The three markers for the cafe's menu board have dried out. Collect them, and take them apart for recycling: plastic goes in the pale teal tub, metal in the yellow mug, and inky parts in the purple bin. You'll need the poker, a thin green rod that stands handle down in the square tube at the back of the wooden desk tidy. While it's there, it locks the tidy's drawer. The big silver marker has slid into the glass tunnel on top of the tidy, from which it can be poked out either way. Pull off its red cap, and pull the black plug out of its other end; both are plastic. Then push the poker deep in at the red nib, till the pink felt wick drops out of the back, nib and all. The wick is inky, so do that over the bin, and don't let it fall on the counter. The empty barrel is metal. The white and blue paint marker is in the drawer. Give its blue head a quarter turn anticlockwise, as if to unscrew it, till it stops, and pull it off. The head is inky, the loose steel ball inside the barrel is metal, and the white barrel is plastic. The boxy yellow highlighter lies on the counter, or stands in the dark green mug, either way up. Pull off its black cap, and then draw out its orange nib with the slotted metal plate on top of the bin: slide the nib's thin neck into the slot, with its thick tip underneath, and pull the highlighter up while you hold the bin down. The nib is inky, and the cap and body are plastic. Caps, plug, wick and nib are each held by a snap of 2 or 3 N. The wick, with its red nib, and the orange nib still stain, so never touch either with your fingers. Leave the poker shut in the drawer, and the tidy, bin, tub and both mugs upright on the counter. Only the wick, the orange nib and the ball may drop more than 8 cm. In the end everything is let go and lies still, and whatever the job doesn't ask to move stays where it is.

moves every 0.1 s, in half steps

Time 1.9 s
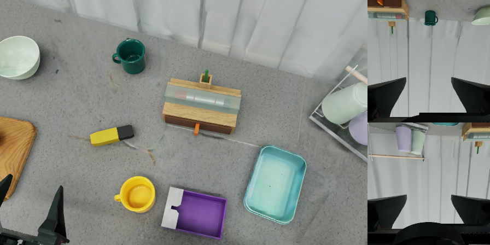C567 R565625246524510597403500524086 L441626277522513597402504522087

L504504507497504505500
L507510515491508508500
L514514528487516517500
L520514537484522522500
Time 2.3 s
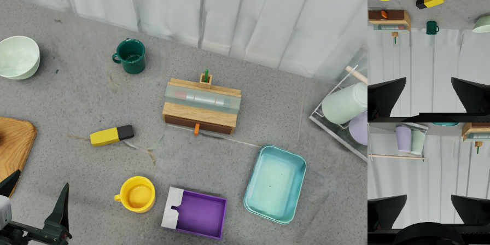C567 R565625246524510597403500524086 L442631280526525593404500527087

L523518542483528526500
L526522546485530526500
L526530546483530528465
L524534546483528528465
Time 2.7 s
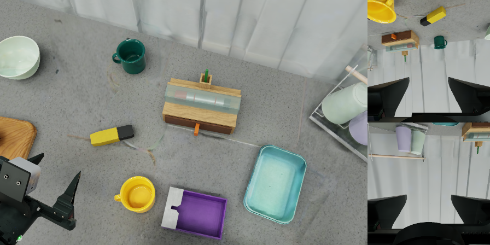C567 R565625246524510597403500524086 L446637288536544582411491544066

L521540545481528528478
L521546545479528529495
L521552543477528527500
L521558541475530528500
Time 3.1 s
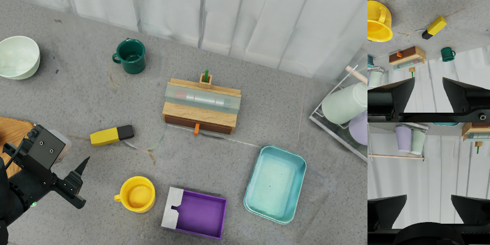C567 R565625246524510597403500524086 L449646296539561569421484559053

L522560538475530528500
L522562536475530528500
L519564535473528528500
L517568535473528528500
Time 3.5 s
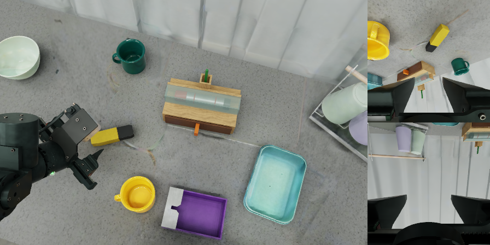C567 R565625246524510597403500524086 L453657305538577551435483574053

L517568535473528528500
L515570534473528528500
L515570532472528530500
L514570530469528529500
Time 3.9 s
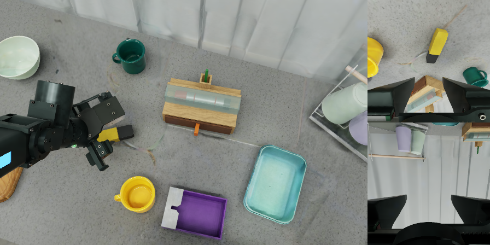C567 R565625246524510597403500524086 L457668314530590532451486586053

L513564524471526526500
L510558518474522524500
L506548511477518519500
L506540507481516516500
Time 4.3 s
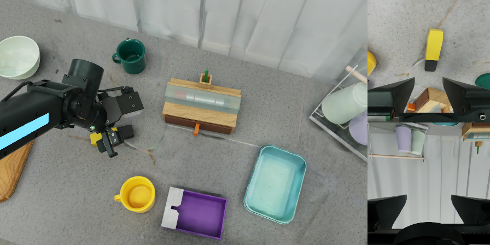C567 R565625246524510597403500524086 L459677320521596517464491593053

L503534504482514514500
L502530500484512511500
L502526498486510509500
L501524496487508507500
